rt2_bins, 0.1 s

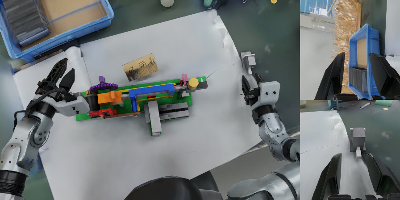R 265 -343 30, 93 -14 -35, -16 -99 -4, 34. L 393 132 198, 76 -57 -29, -38 -3 -92, 36. Camera 155 4 824, 17 -5 -98, -30 -95 0

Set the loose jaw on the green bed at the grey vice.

0 128 128 128 128 128 127 151 127 133 128 129 126 130 143
